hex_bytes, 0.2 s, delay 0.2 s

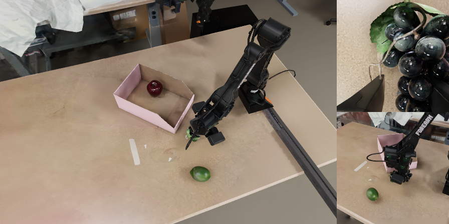R 146 834 418, -21 98 6, -40 -14 91, 34. Camera 878, 0 85 52, 100 0 0

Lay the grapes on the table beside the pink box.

7FC80281D7F8795806905
